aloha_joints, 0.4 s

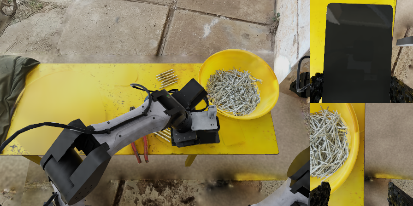R joints -32 113 108 -71 -23 -32, 400 -401 171, 40 22 -89, 8 -98 -21, 61. L joints -44 109 78 -40 16 35, 272 -98 68, 3 -42 -90, -99 -13 3, 69. Camera 1 1 854, 42 3 -91, 8 -100 0
[-0.766, 1.894, 1.361, -0.697, 0.286, 0.614, 0.73, -0.561, 1.972, 1.886, -1.236, -0.410, -0.554, 0.65]

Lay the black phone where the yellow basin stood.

[-0.642, 1.719, 1.200, -0.667, 0.268, 0.559, 0.29, -0.561, 1.972, 1.886, -1.236, -0.410, -0.554, 0.66]
